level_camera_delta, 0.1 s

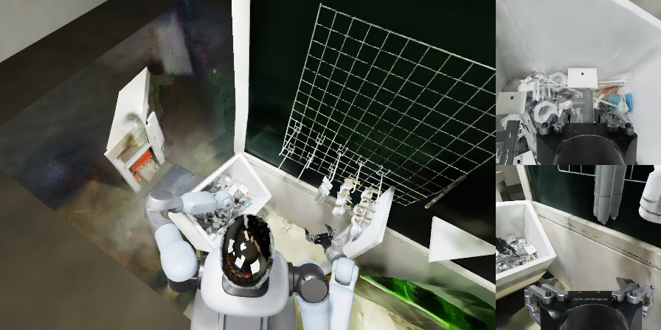R 348 1265 393, -18 58 80, 98 2 20, 104. L -56 1507 656, 20 87 45, 77 14 -62, 40. Camera 1821, 1 86 51, 100 -1 0

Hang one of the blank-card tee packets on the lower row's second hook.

L510463489506502496493
